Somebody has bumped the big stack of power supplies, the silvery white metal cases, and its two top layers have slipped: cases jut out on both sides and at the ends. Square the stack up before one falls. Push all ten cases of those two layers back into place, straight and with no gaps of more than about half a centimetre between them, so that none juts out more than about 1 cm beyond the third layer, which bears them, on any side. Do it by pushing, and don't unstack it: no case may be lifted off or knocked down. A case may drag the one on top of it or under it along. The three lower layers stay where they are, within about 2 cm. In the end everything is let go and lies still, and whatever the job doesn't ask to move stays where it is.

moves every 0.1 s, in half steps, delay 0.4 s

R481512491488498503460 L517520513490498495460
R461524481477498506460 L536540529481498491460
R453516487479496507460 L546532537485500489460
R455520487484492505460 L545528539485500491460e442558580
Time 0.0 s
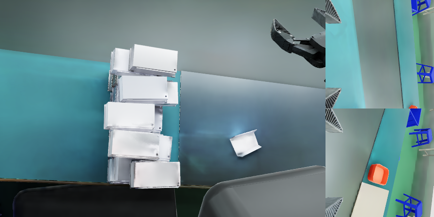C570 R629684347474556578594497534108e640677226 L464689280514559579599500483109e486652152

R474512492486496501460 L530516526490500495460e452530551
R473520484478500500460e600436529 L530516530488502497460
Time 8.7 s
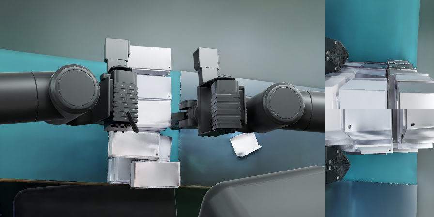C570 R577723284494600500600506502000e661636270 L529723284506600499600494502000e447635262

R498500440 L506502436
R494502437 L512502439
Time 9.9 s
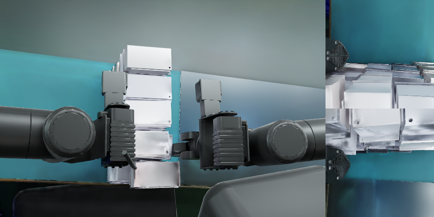C570 R574723268495600500600506501000e660638269 L534723269506600499600494503000e447638260

R578500501 L470500500e478470494
R556500502 L476498500
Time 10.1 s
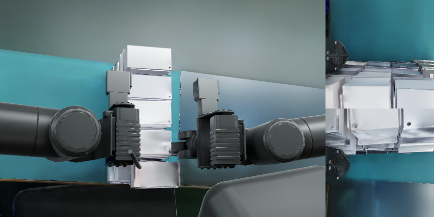C570 R575723269496600500600504501000e660637270 L533723269505600499600495503000e448638261

R528500472 L492498469
R508498442 L502498436
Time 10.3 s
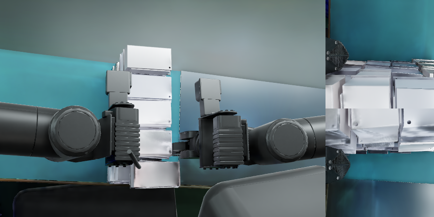C570 R577723268494600500600506502000e662636268 L533723269506600499600494503000e447637261

R506502436 L505500434
R494502437 L506500436
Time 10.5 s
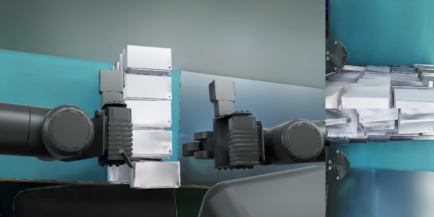C570 R584723269494600500600506501000e667632264 L530723269506600499600494503000e445635260

R486500439 L508500438e506516498
R481500432 L509500434e510514501
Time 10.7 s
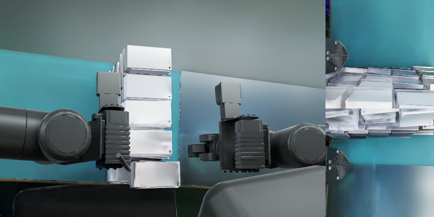C570 R586723266494600502600506501000e669632262 L529723266506600501600494503000e444635259

R474502464 L510500467
R469502490 L513500493
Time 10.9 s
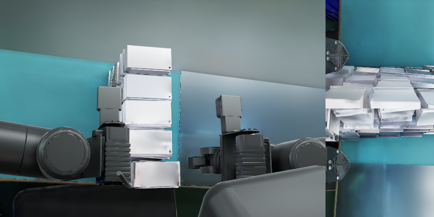C570 R586723260495600502600505501000e669634260 L530723260506600501600494503000e444637258

R469500508 L512500505
R477500508e472508532 L508500507e514488523
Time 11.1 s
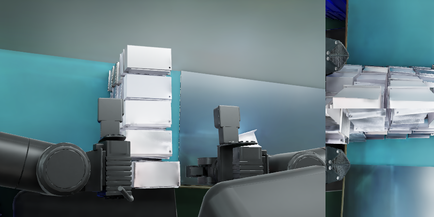C570 R584723255495600501600505501000e668636260 L531723255506600500600494503000e445638258

R486500505e478500527 L504500504e514484525
R488500505 L502498506
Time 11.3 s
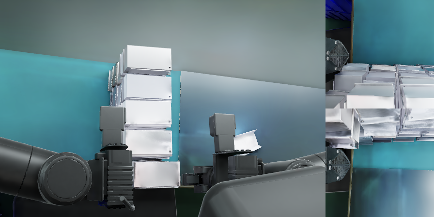C570 R581723252494600500600506501000e665640262 L532723252506600499600494502000e446639259

R488500503 L504498502
R488500501 L506498502
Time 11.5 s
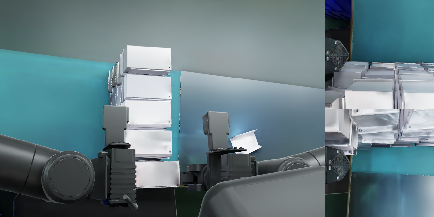C570 R579723253494600500600506501000e663641263 L533723253506600499600494502000e447639260

R488498503 L506498502e513488519
R488498501e480496523 L506498502e515484521
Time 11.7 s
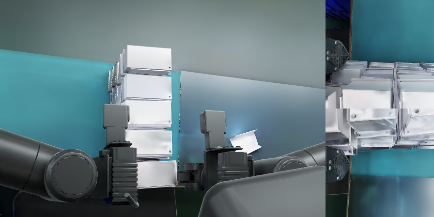C570 R577723253494600500600506501000e661641266 L533723253506600499600494502000e448637262

R490500501e478494527 L504498502
R492500503 L506498498
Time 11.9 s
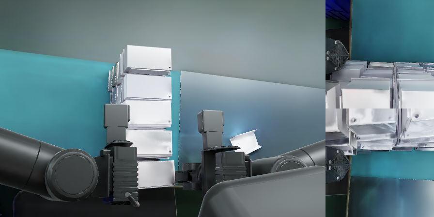C570 R576723253495600500600505501000e660641267 L533723253506600499600494502000e449637263

R492500503 L508498499
R490500503 L508498499e513490517
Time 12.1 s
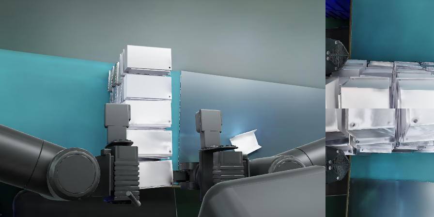C570 R575723253495600500600505501000e658641269 L534723254506600499600494503000e450636264

R490500503 L508498499e511490515
R490500503e489496513 L508498499
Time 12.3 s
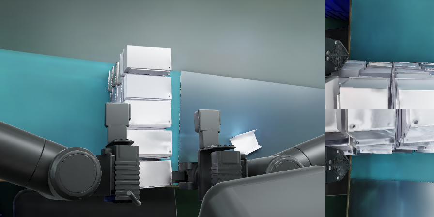C570 R575723253496600500600504501000e657640270 L533723254505600499600495503000e450635265

R490500503e489496511 L510498499
R490498503 L510498497
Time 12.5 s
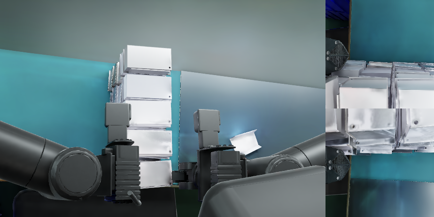C570 R575723253496600500600504501000e657640271 L533723254505600499600495503000e451634266

R490498503 L510498497
R490498503 L510498499
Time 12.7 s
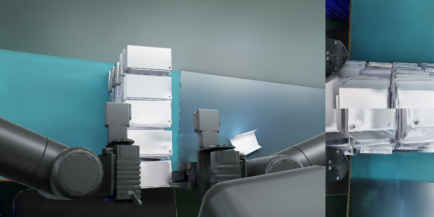C570 R575723253496600500600504501000e657640271 L533723254505600499600495503000e451633267

R490498503 L510498499
R490498503 L510498497
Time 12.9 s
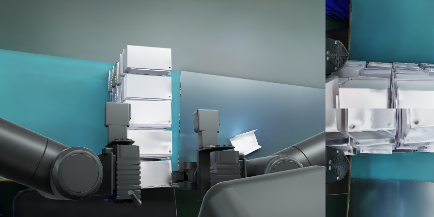C570 R575723253496600500600504501000e656640272 L533723254505600499600495503000e451633267

R498502504501502518500 L504496496
R504506502500502532500 L500496496
R504510502499500536500 L500496498
R500514502500500532500
R494510504501502516500 Le509486513
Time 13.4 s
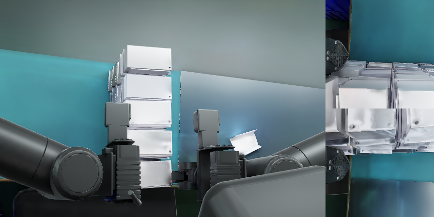C570 R575723253493600500600507501000e658639271 L533723254505600499600495503000e451633267

R490506501 Le511484517
R486500497
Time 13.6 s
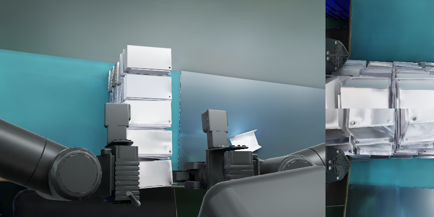C570 R573724253480598499598520501000e665635265 L533723254506600499600494503000e450633266

R494500500
R526500500 L486500497
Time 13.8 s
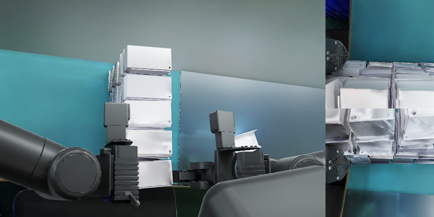C570 R573725254470595500595530501000e670632261 L533723254506600499600494503000e450632267

R552500500 L472500498
R540502533e531472464 L478500531
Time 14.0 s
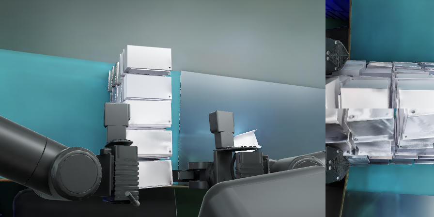C570 R572725254470595500595530501000e669633261 L533723254506600500600494502000e451631268

R512500563e506486498 L494500562
R496498564 L501498568
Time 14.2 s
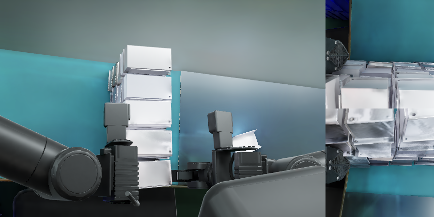C570 R572725253469595500595531501000e670632260 L533723254506600499600494502000e450631267

R492498564 L503498566
R489498567 L505500571
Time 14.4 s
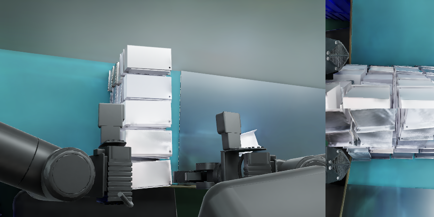C570 R577726254470595499595531501000e673629257 L530723254506600498600494502000e448629266

R489498565 L503498566
R484498527 L508498529
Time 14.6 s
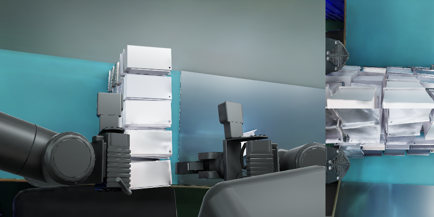C570 R577726261470595499595530500000e673628257 L530723261506600499600494502000e448626267

R476498494 L514500495
R477500484 L515500489
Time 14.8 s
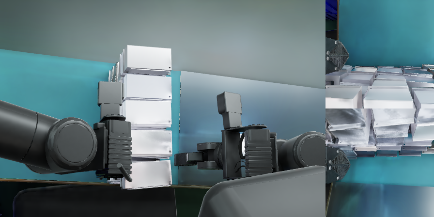C570 R576726267470595498595530500000e672628260 L530723266506600498600494502000e449624268

R481500489 L513500491
R490500493 L508500497e506508502
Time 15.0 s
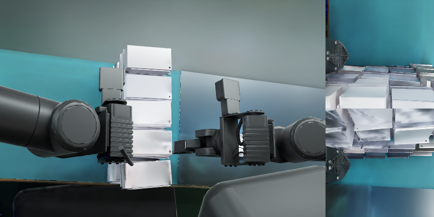C570 R575726271470595500595530500000e670628262 L531723271506600499600494502000e450624269

R494500496 L504500498
R522500500 L488500499
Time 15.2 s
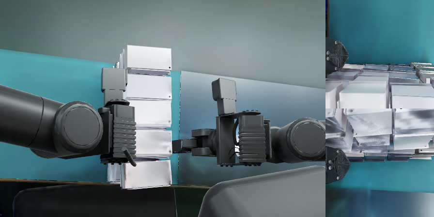C570 R572725269469595500595531500000e669629263 L532723269506600499600494502000e451624270

R546500499 L472500500
R538500533e522484473 L478500531
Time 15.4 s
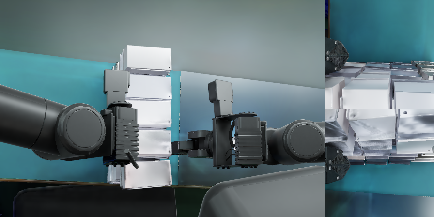C570 R571725269470595500595530501000e668630264 L533723269506600499600494502000e451625270

R512500561e500496502 L494500562
R496498582 L502498586
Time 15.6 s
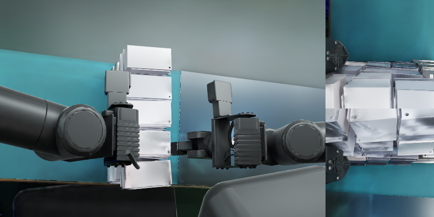C570 R571725269469595500595531501000e669629263 L533723269506600499600494502000e450625269

R496498552 L502498558e509498509
R498498556 L500498556e508502507
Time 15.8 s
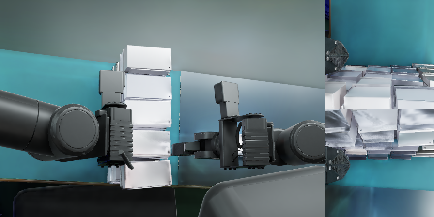C570 R577726270470595499595530501000e671627261 L530723269506600498600494502000e449624268

R498500562 L500502562
R499498574 L501500572
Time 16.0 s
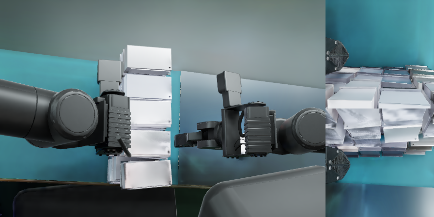C570 R577726275470595499595530500000e671627261 L530723275506600498600494502000e449623269

R497498570 L503498572
R496498564 L506498565
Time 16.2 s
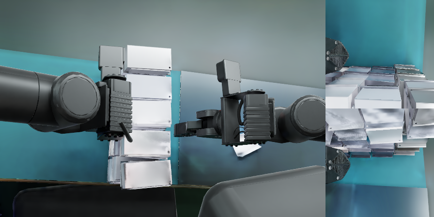C570 R576726281470595499595530501000e669627264 L529723281506600499600494501000e450622270

R494496558 L506496561
R493498546 L505498548e515506509
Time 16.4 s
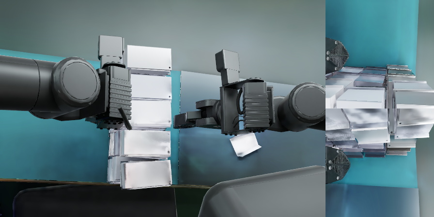C570 R576726288470595499595530501000e667626267 L529723288506600499600494502000e451622271

R496498536e489510509 L503498540e512510507
R496498524e494510504 L504500522
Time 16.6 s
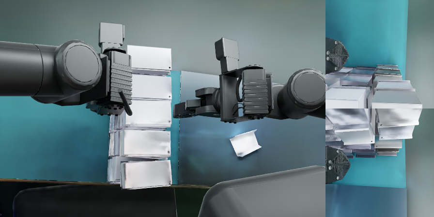C570 R576726295470595499595530500000e665626269 L530723294506600499600494502000e454621273

R494500504 L508500505
R491502489 L511500493
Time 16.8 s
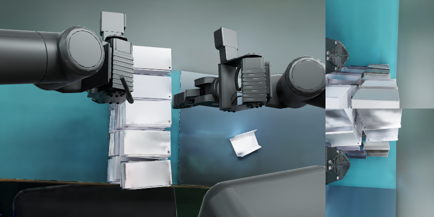C570 R575726299470595499595530501000e664626271 L530723299506600499600494502000e455621274

R489502485 L511500489
R491502487 L511500491
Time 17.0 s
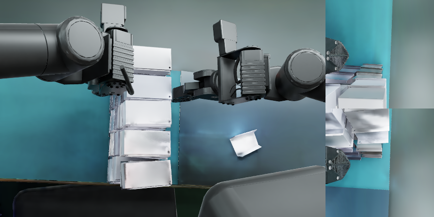C570 R575725302469595500595531501000e663627272 L530723302506600499600494502000e455622274

R493502489 L509500493
R493502491 L508498495
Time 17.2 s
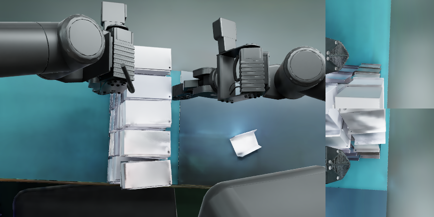C570 R574725302469595500595531501000e663627272 L530723301506600499600494502000e456622274

R492502493 L510498497
R492500493 L510500497
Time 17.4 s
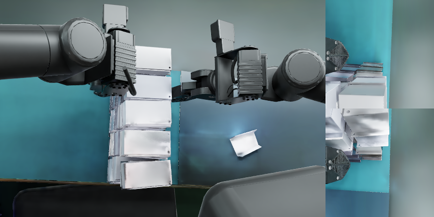C570 R573725300469595500595531500000e662628272 L531723300506600499600494502000e456622274

R496500496 L508500497
R496500496 L506500498
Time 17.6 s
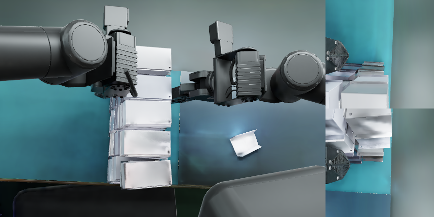C570 R572725300469595500595531500000e662628272 L531723300506600499600494502000e456623274

R496502496 L504500500
R496502496 L504500500
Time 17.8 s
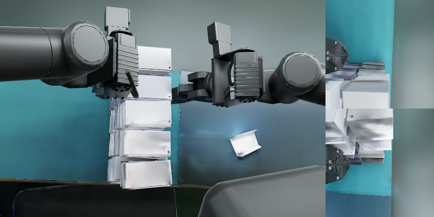C570 R571725300469595500595531500000e662628272 L532723299506600499600494502000e456623274

R498502496
hold
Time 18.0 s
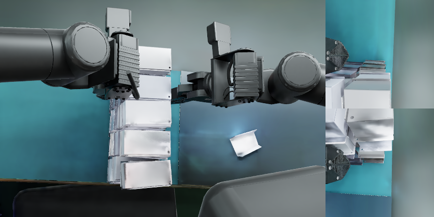C570 R571725300470595500595530500000e662628272 L532723299506600499600494502000e456623274

hold
hold
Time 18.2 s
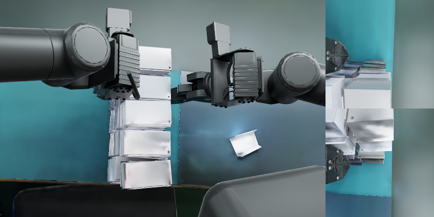C570 R571725299470595500595530500000e661628272 L532723299506600499600494502000e456623274

hold
hold
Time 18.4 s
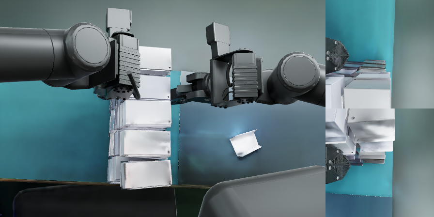C570 R571725299470595500595530501000e661629272 L533723299506600499600494502000e457623274

hold
R528494500 L472494500
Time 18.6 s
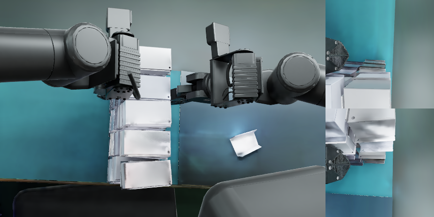C570 R571725299470595500595530501000e661629272 L533723299506600499600494502000e457623274

R556488500 L444488500
R556488526502502500500 L450496474500500498500
R535490543504502500500 L478508444498500496500
R524490554 L491516423496500494500
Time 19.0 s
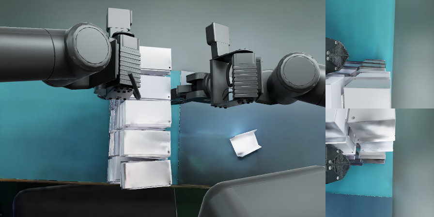C570 R572725298469595499595531501000e663628271 L532723298507600499600493502000e455622273

R515494537 L493512451e472524468
R509492539504502500500 L494508449496500496500e472524464
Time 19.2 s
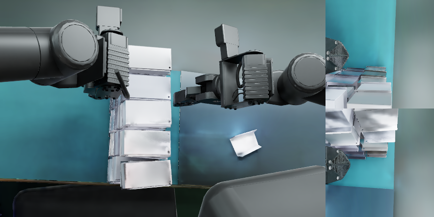C570 R577724299469595499595531501000e665627269 L527722298507600499600493502000e452621271

R507492545504500502500 L496504438497500492500
R510488559506500502500 L491506421495500492500
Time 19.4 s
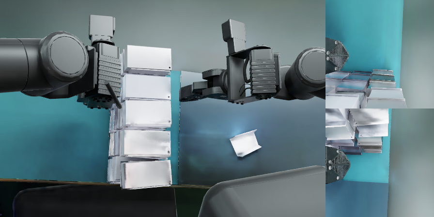C570 R580724304469595500595531502000e666625269 L525723290509600499600491502000e447622267

R507492541 L494506449
R501492538e491506507 L495504450496498496500
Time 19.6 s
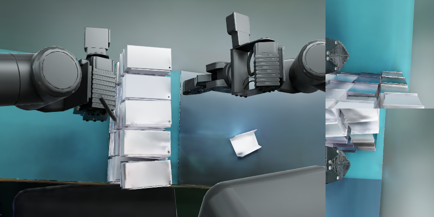C570 R581723306469595501595531502000e665624270 L525724286510599498599490502000e444624264

R497490544504502500500e487508511 L498500440498498494500
R496488556 L496500419494500494500
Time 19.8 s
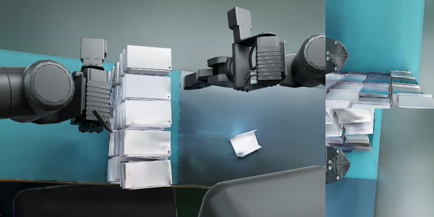C570 R582722311468595502595532502000e665624271 L524724279514599497599486502000e442625260

R498494534 L497500450e480516465
R489490537504500500500 L501498452496500496500e483518463
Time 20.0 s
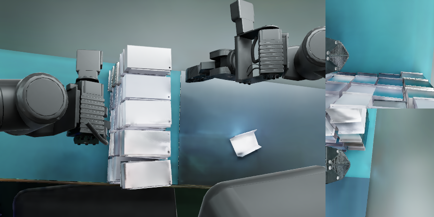C570 R582722314468595503595532503000e664624271 L524724276515599496599486503000e440626258

R483488541 L506494440498498494500
R480484553506500502500 L506492420497498492500
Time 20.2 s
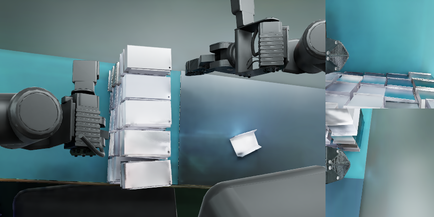C570 R582721318468595504595532502000e663625273 L524724269517598495599483503000e438627255

R488490535 L502496448496500496500
R484490529 L507494450496500496500
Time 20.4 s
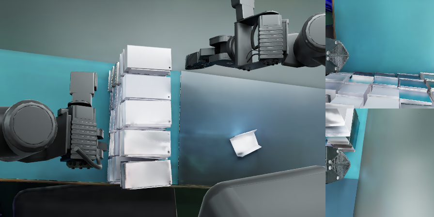C570 R581721321468595505595531503000e661625274 L524724264518598494598482503000e436628251

R472490532502502500500 L516490443496500494500
R463486542504500500500 L520488421494500494500
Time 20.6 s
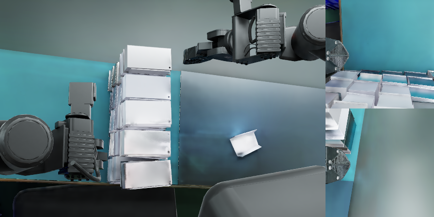C570 R579719326468594506595532504000e659625277 L525723256522597494598479504000e433629246

R478490529 L511494453e494516472
R475490518504502502500e485510507 L523490457496500496500e501522484
